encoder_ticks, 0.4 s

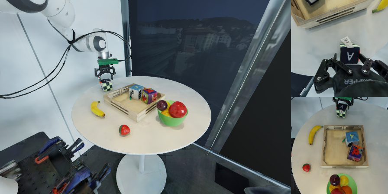R joints 23 43 2 -82 -2 124 -42, 657 297 72, -1 -1 -100, -93 37 1, 88. Camera 155 -410 397, 72 48 -49, 57 -82 3
2311,2532,2067,1114,2031,3458,1566,88

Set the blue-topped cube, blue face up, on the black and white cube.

2192,2409,2082,1033,2033,3424,1320,88
